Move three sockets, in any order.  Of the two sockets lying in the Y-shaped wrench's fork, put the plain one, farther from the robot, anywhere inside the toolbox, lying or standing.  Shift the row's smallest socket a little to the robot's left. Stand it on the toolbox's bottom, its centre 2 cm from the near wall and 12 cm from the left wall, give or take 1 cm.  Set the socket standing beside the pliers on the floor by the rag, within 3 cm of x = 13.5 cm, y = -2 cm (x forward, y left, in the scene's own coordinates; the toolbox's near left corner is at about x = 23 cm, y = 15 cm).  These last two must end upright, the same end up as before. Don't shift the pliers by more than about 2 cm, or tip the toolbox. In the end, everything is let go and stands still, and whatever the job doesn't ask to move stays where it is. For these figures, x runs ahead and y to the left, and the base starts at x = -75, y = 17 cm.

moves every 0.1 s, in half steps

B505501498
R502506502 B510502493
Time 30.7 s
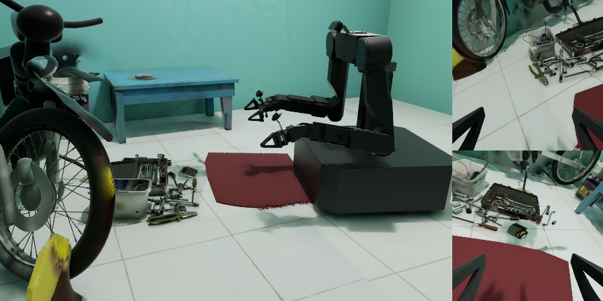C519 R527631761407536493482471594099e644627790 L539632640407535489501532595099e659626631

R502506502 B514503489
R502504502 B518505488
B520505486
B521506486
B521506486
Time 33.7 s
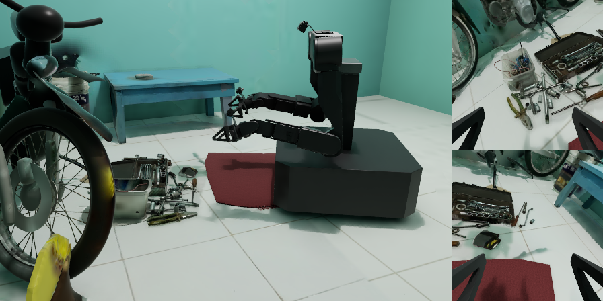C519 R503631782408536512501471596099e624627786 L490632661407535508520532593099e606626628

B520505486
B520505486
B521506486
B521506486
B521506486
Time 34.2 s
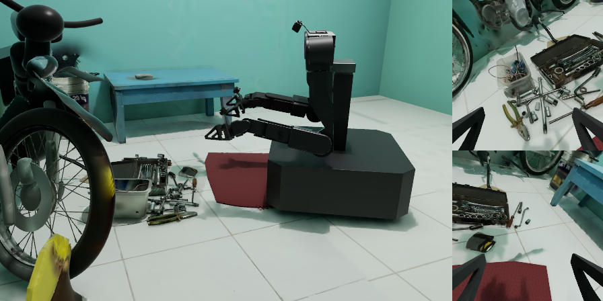C519 R499631786408536516505471595099e620627786 L483632666407535512523532592099e597626628

B521506486
B520506486
B520505486
B520505486
B520505486
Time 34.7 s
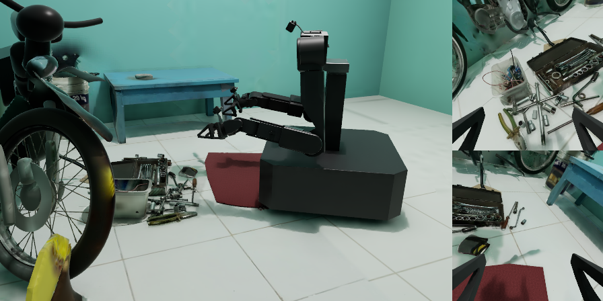C519 R496631790409536519508471595099e617627786 L475632671408535515527532591099e588626629

B521505486
B521505486
B521505486
B521505486
B521504486
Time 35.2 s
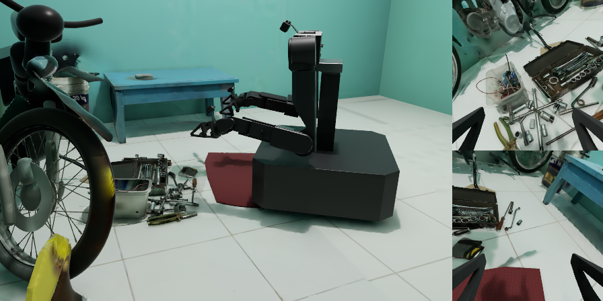C519 R493631794409536522511471595099e613627786 L467632676408535518530532590099e579626630

B521504486
B521504486
B521504486
B521504486
B521504486
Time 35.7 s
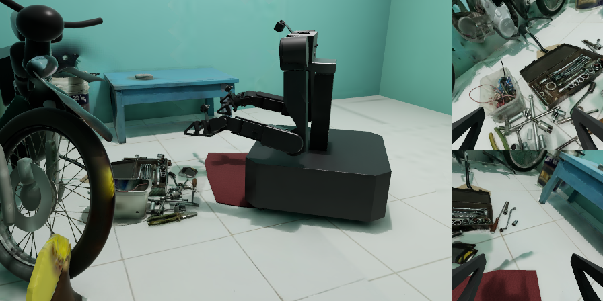C519 R490631798410536525515471594099e609627786 L460632681409535521533532589099e570626631

B521504486
B521504486
B521503486
B521503486
B521503486
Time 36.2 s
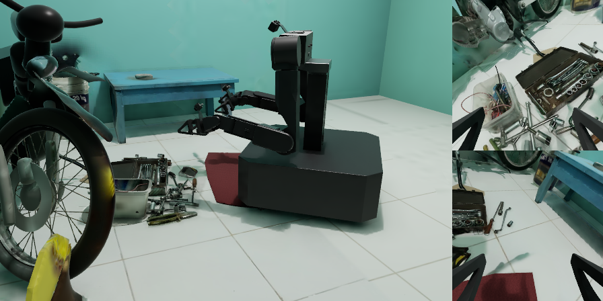C519 R486631803411536528518471594099e606627786 L453632686410535524536532588099e561626633

B521504486
B521504486
B521504486
B521504486
B521504486
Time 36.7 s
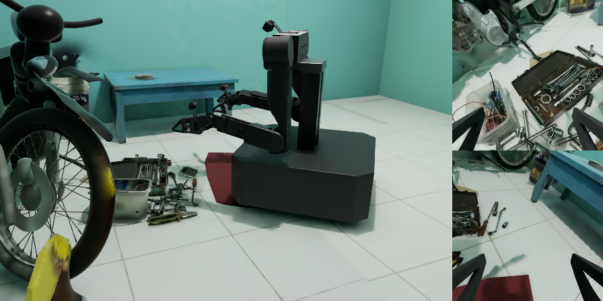C519 R484631807412536531521471593099e602627787 L446632692411535528539532586099e552626635

B521504486
B521504486
B521504486
B521504486
B521504486
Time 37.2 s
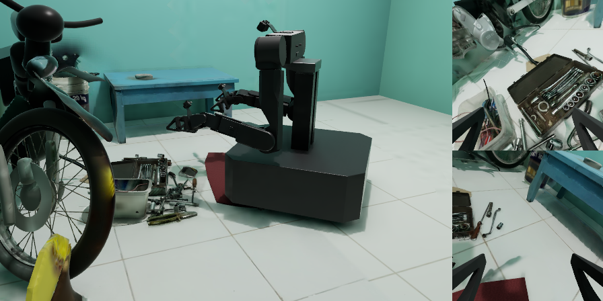C519 R481631812413536535525471592099e599627787 L439632698412535531542532585099e543626637

B521504486
B521504486
B521504486
B521504486
B521504486
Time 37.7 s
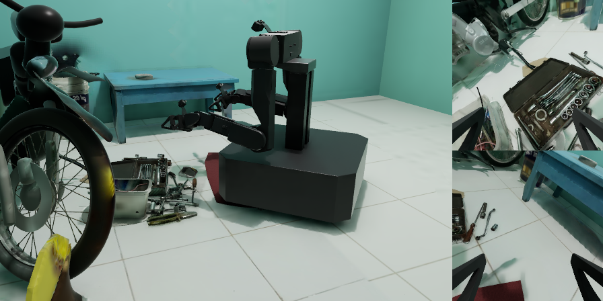C519 R478631817415536538528471591099e595627788 L433632705413535534545532583099e535626640

B521504486
B521504486
B521504486
B521504486
B521504486
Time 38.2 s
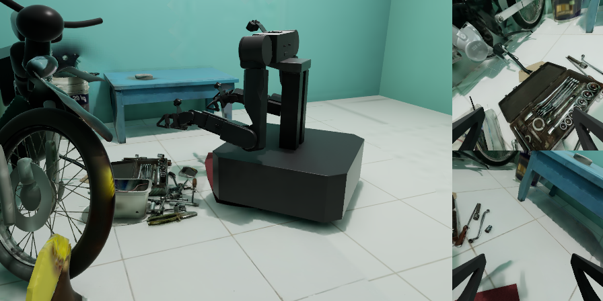C519 R476631822416536541531471590099e592627788 L426632711414535537548532582099e526626643

B521504486
B521504486
B521504486
B521504486
B521504486
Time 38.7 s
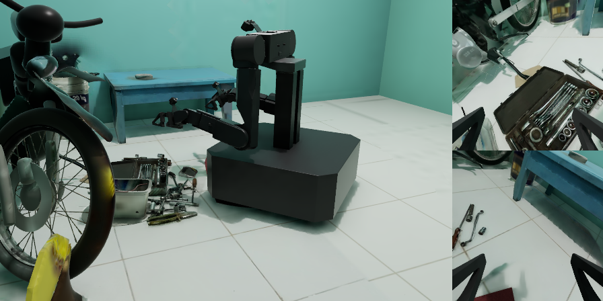C519 R474631827417536543534471589099e589627789 L420632718415535540551532580099e517626646

B521504486
B521504486
B521504486
B521504486
B521504486
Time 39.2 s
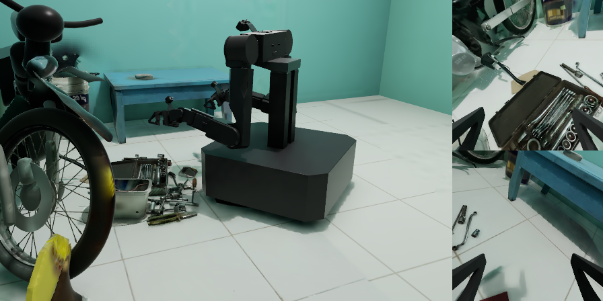C519 R472631832419536546537471588099e585627790 L415632725417535543554532578099e509626650

B521504486
B521504486
B516503490
B511502494
B507501497
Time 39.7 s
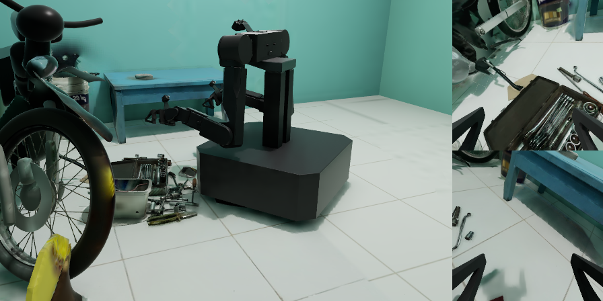C519 R470631836420536549540471587099e582627791 L410632731418535545556532577099e502626653

hold
hold
hold
hold
L515516477497500490460
L526530454495500480460
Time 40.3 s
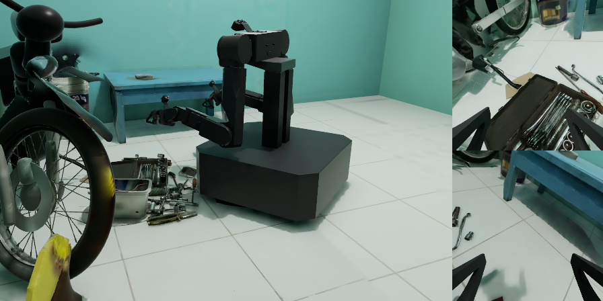C519 R470631836420536549540471587099e582627791 L411634730420539546558529576076e502625652

L533536434492500479460
L517520446492498491469
L518516452493498488485
L527520451496500481495
L532530432493500481500
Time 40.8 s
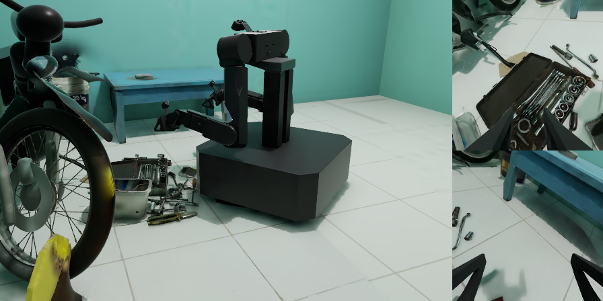C519 R470631836420536549540471587099e582627791 L418642719428554544562521575034e507622644

L518522448491498489500
L516518453493498488500
L524520451494500482500
L531530431491500480500
L521520448493500488500
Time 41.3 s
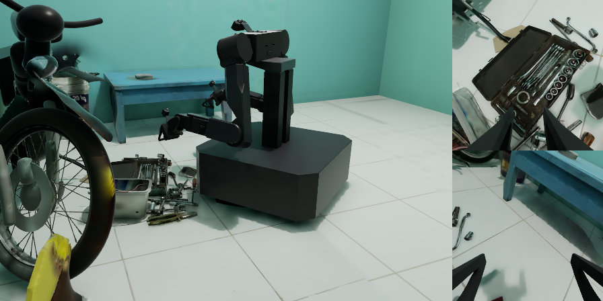C519 R470631836420536549540471587099e582627791 L424650708437567540565515575034e512617635

L519518454495500487500
L525524448494500482500
L529536427488498479500
L519526449492498486500
L516524453494500485500
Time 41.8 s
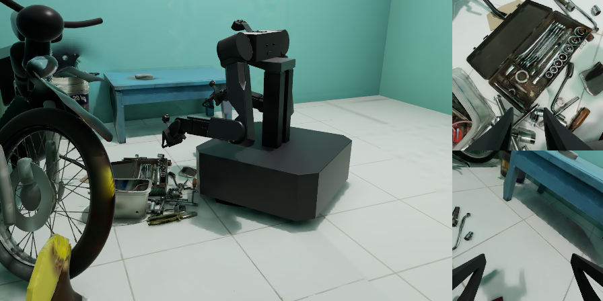C519 R470631836420536549540471587099e582627791 L431655699448576539567508574034e514613628

L526534443492500479500
L531546419486498476500
L521534441491498485500
L518532448492498486500
L525536441492498479500
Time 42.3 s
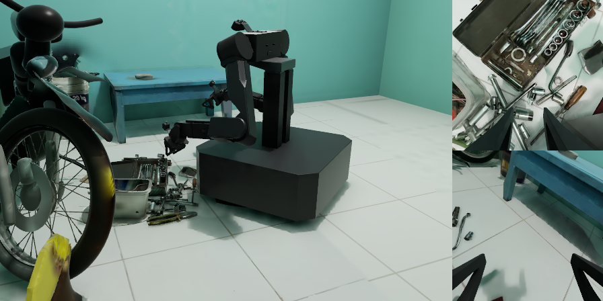C519 R470631836420536549540471587099e582627791 L437662689460584536568500574034e515608622

L532546421487498475500
L517532439489498486500
L519530445491498485500
L528534442492500479500
L532544421487498475500
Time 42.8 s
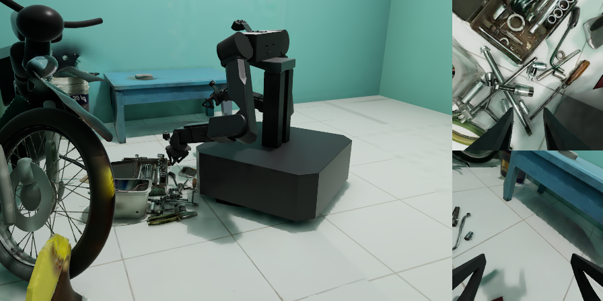C519 R470631836420536549540471587099e582627791 L444670678476592532567492574034e515603617

L521532437490496483500
L517532446493498483500
L525538444491500477500
L524548427486498473500
L523558437489492486500
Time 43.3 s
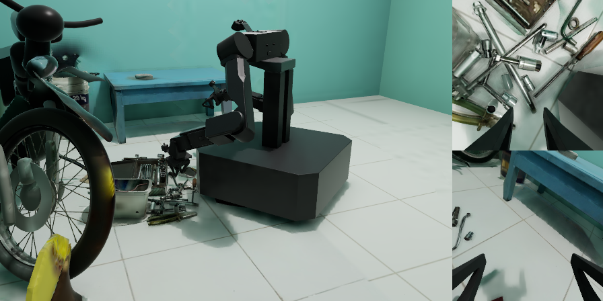C519 R470631836420536549540471587099e582627791 L448678666490596526564486575034e513600614

L521568448491488496500
L528570458494488497500
L530554475497490495500
L527548486498490497500
L517546493498490501500
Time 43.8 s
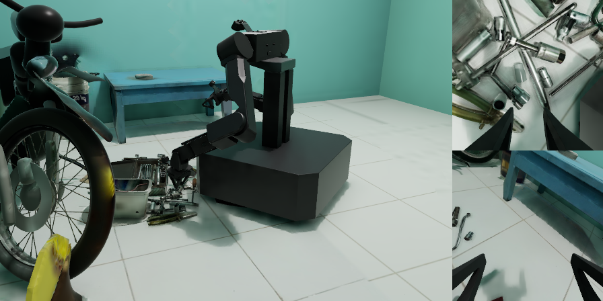C519 R470631836420536549540471587099e582627791 L450689658486597522559491581034e514601615

L518548494497490499500
L518542499499492498500
L506530503
L500524504498496501500
L504524502
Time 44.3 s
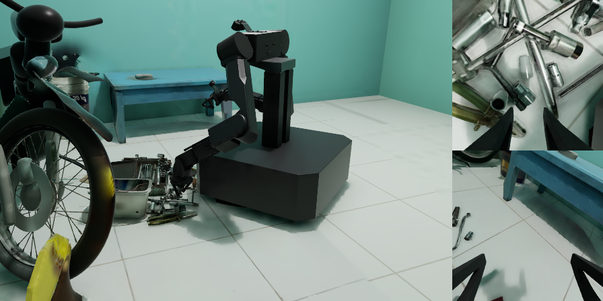C519 R470631836420536549540471587099e582627791 L451695656484597518555493584034e516603618

L508524509502496499500
L509526507500494500500
L506524506
L506518510
L504512507
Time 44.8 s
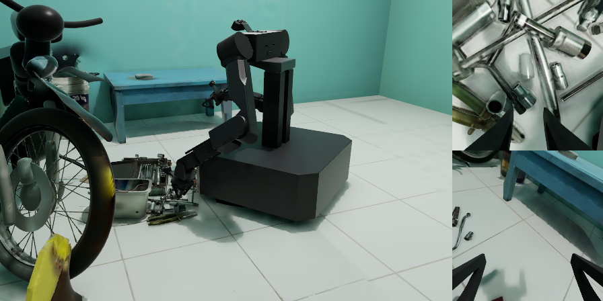C519 R470631836420536549540471587099e582627791 L452699655483597518552494585034e516605619

L502508508
L502506508
L502506508
L502506508
L504506507
L505504504
L501502502
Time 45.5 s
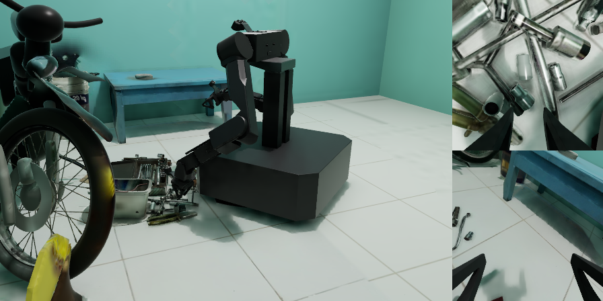C519 R470631836420536549540471587099e582627791 L452699656483597518552493585034e516606620

hold
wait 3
L487512505499492503500
L476520510499488505500
L475522517500488504500
L486512508500492500500
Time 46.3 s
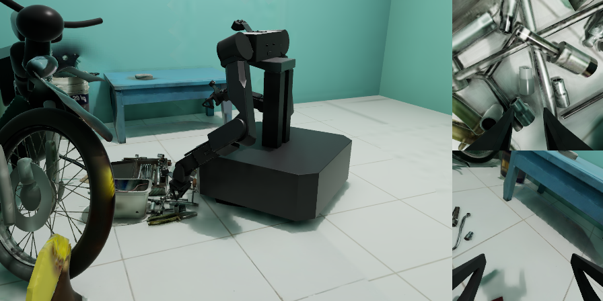C519 R470631836420536549540471587099e582627791 L448702658479596516547495588034e515609624

L491510501498494501500
L488512500498492501500
L489512504498492501500
L488510507499494503500
L490510503499496503500
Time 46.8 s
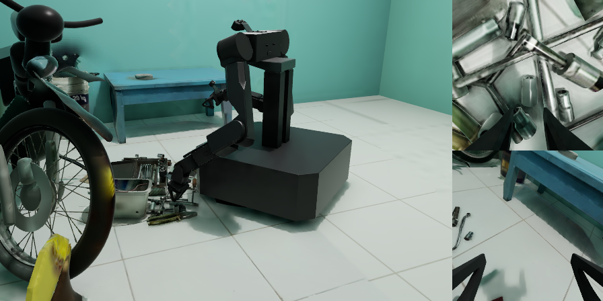C519 R470631836420536549540471587099e582627791 L445705659477596514542497591034e514612627

L490510503500494500500
L489508502500494500500
L492504502
hold
hold
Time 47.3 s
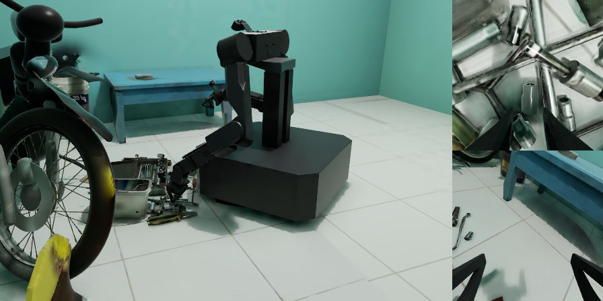C519 R470631836420536549540471587099e582627791 L444706660476596513540497592034e513613629

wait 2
L499506498498498501500
L499512498
L498512501
L497512502498498501500
L496512500
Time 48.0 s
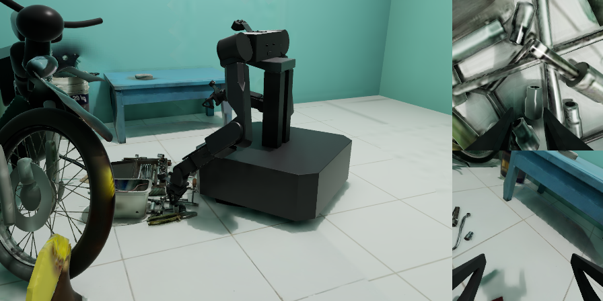C519 R470631836420536549540471587099e582627791 L443708659475596511538499593034e512614630

L499514505
L497516502498498501500
L496516498
L497516502
L499510498
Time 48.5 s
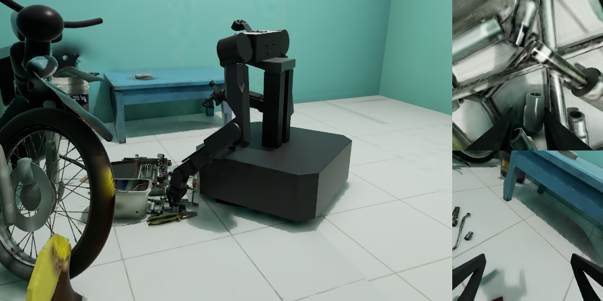C519 R470631836420536549540471587099e582627791 L442712659474596510536500593034e510616632

L499504498499500498466
L500500500500500500466
L498500501500500500480
L500500500500500500481
L498500501500500500481
L500500500500500500481
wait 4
L503486498
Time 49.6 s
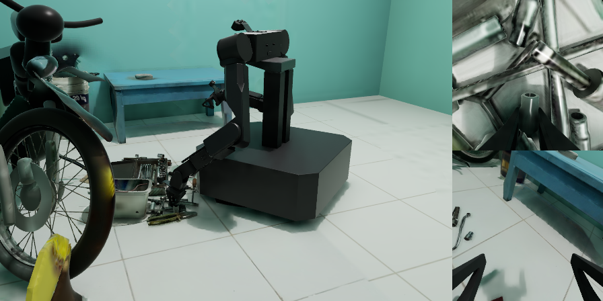C519 R470631836420536549540471587099e582627791 L442712659474596510536500593020e511615632

L507472496
L513440495501506502490
L521416492502510503490
L508412498501520506490
L482412508501528509490
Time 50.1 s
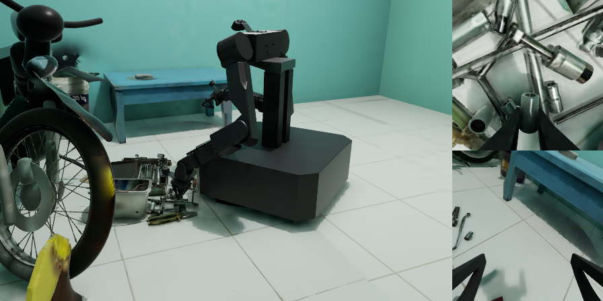C519 R470631836420536549540471587099e582627791 L448701662478597513545498589020e516612627

L455434529501534509490
L448460549502540508490
L449484558501542506490
L441488558500540507490
L458492520498522504490
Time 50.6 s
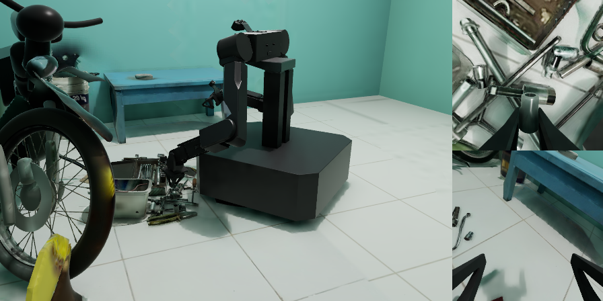C519 R470631836420536549540471587099e582627791 L439695676480595523570498571020e504611626

L462494518498522504490
L463498531498532504490
L460494523498524504490
L451490524499522505490
L458496527498532504490
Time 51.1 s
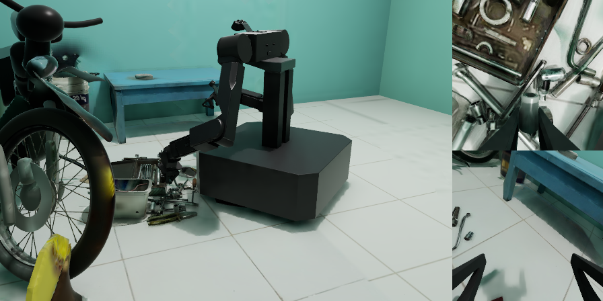C519 R470631836420536549540471587099e582627791 L434695687485595529585498553020e493611630

L464498517497522502490
L451490524499522505490
L458498527498530504490
L464498517497520502490
L454494520498522504490
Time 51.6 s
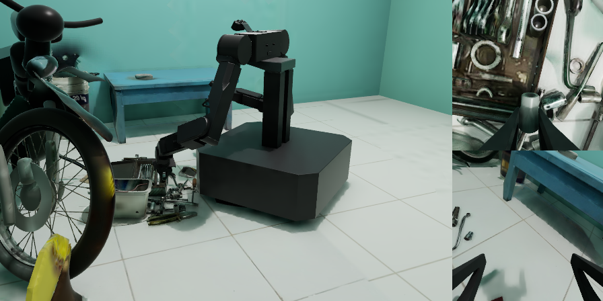C519 R470631836420536549540471587099e582627791 L426695698490594533595499532020e479611637

L461502528498532504490
L456516528497528502490
L454520525499518503490
L480524502497508499490
L505536497
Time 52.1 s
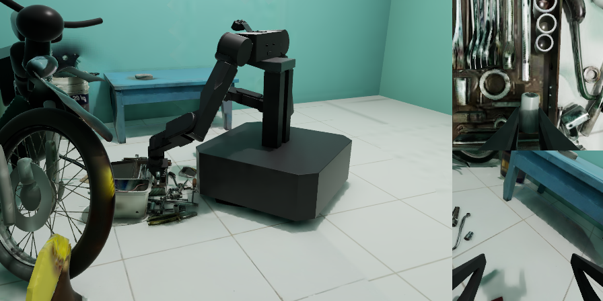C519 R470631836420536549540471587099e582627791 L418699704494594534599501514020e466609646

L510538497
L505536497
L498522501
L497516499
L497516499
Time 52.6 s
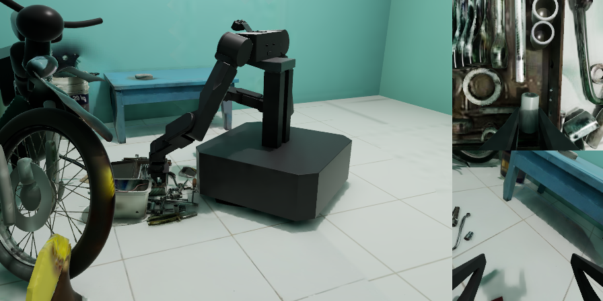C519 R470631836420536549540471587099e582627791 L419705704495594534599500514020e465610650

L500516500
L501516502
L498514501
L499516498
L499510498
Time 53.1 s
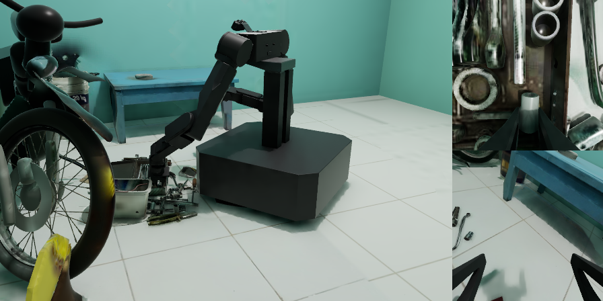C519 R470631836420536549540471587099e582627791 L419709704495594534599500514020e463611652

L500504500
hold
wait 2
L499500503501500502514
L499500503501500502510
L501500502500500500509
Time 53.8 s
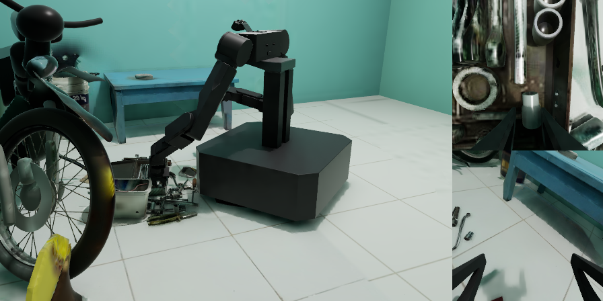C519 R470631836420536549540471587099e582627791 L419709704495594534599501514028e463611653

hold
hold
hold
L501480502
L502462503
L494436510
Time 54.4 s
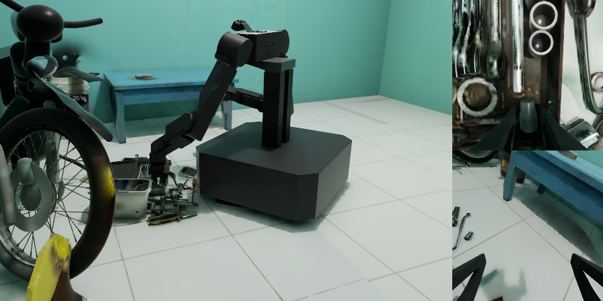C519 R470631836420536549540471587099e582627791 L420705708496594534599499514029e464611652

L494430494
L488452503
L484474524
L491490536
L496492533
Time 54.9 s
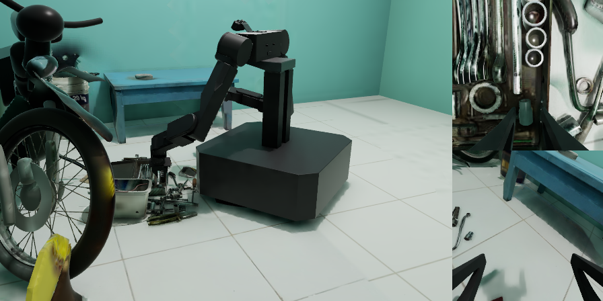C519 R470631836420536549540471587099e582627791 L420699712496594533599500514029e466612650

L493492535
L490496522
L491496524
L493498523
L497504511
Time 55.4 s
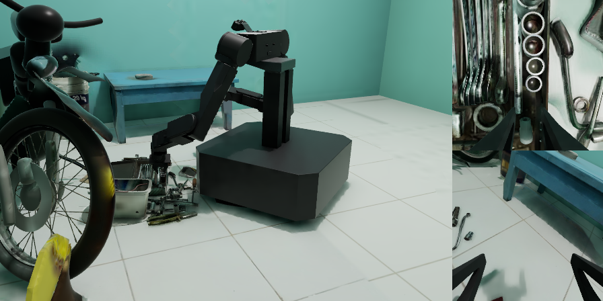C519 R470631836420536549540471587099e582627791 L419697719495594535599501514029e466613654

L497506506
L498504508
L497502511
L498504508
L498504501
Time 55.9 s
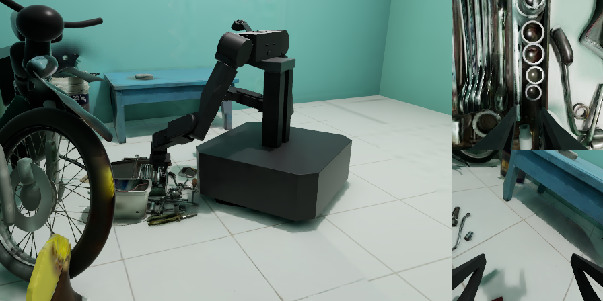C519 R470631836420536549540471587099e582627791 L419698722495594535599501514029e465614656

L500504496
L499504494
L499504494
L499504494
L500502496
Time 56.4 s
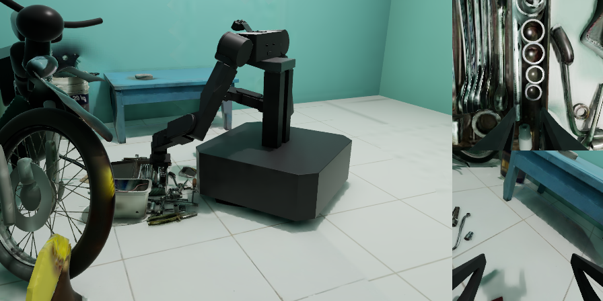C519 R470631836420536549540471587099e582627791 L419698721495594534599500514029e465614656

hold
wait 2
L498506497
L500512496
L500516496
L502516499
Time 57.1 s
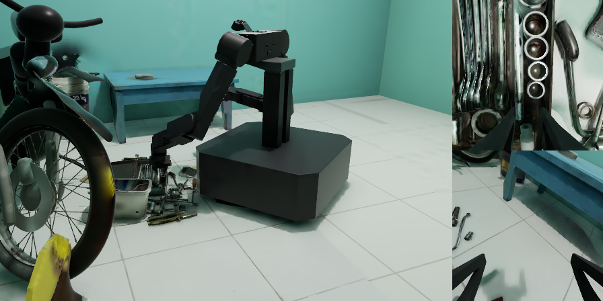C519 R470631836420536549540471587099e582627791 L418700720494594533599501514029e464613657

L503514501
L504514502
L504516502
L504518502
L503514505
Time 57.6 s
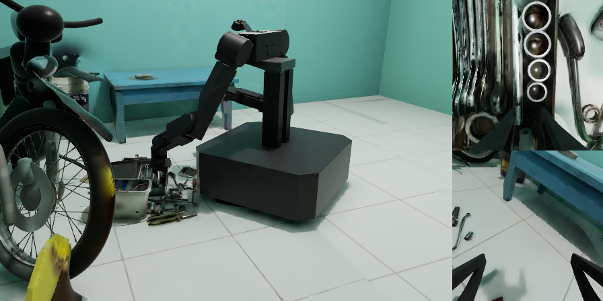C519 R470631836420536549540471587099e582627791 L418704720494594533599501514029e463613659

L502514503
L502514503
L503516505
L503514505
L504508511
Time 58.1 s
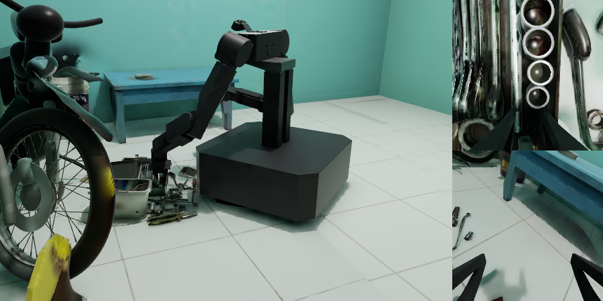C519 R470631836420536549540471587099e582627791 L418707720494594533599501514029e462614662

L504504514
L505502516
L503502517
L501502518
L500500516
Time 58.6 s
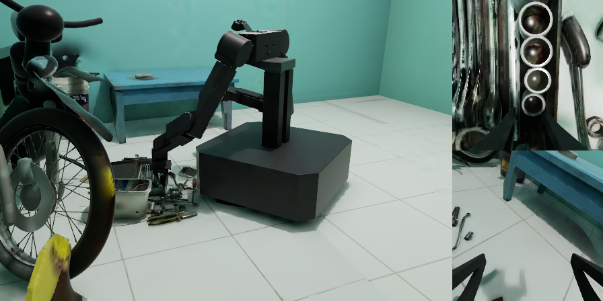C519 R470631836420536549540471587099e582627791 L418707723494594534599501515029e462614664

L501498518
L500500516
L500500516
L500500512500502500471
L503500505500502500471
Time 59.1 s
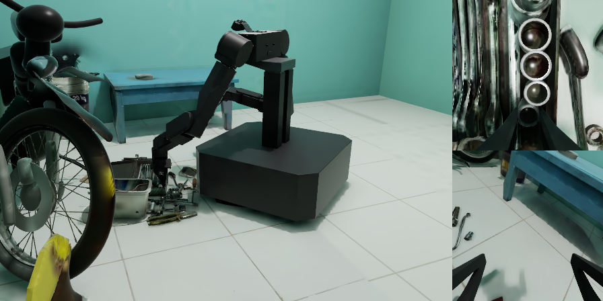C519 R470631836420536549540471587099e582627791 L418707726494594534599501514023e461614666

L503502501500500500478
L503502501502500499479
L504502500502500499479
L503502498
L503502498
L503502498
hold
L503502498
hold
L500492493
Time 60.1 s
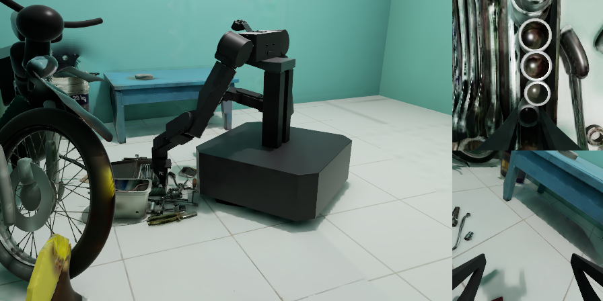C519 R470631836420536549540471587099e582627791 L418707726494594534599501514023e461614666

L501484486
L500482472
L498486462
L494492459
L495494464
